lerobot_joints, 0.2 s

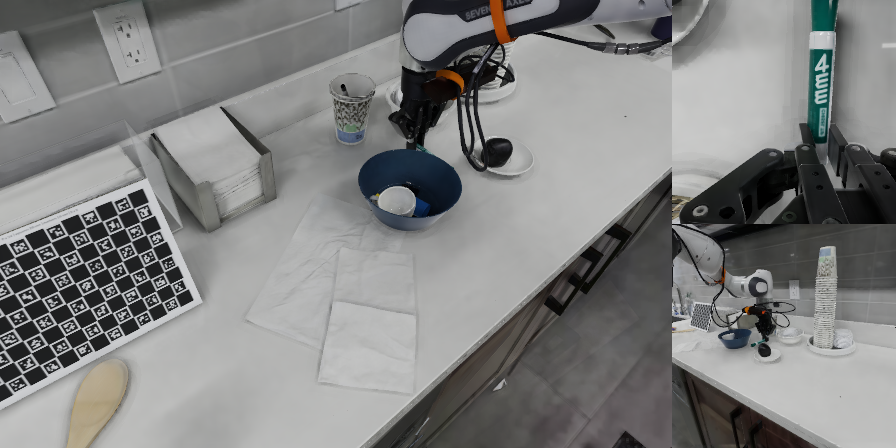R joints -1 48 3 -72 -3 116 5, 730 17 26, -8 1 -100, 2 100 1, 16. Camera 258 602 592, 52 -42 -74, -62 -78 1
{"j1.pos": -1.2, "j2.pos": 48.0, "j3.pos": 3.3, "j4.pos": -72.0, "j5.pos": -2.8, "j6.pos": 116.2, "j7.pos": 4.8, "grip.pos": 18}

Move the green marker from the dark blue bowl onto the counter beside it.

{"j1.pos": -1.1, "j2.pos": 49.9, "j3.pos": 3.0, "j4.pos": -70.2, "j5.pos": -3.0, "j6.pos": 116.9, "j7.pos": 4.9, "grip.pos": 4}
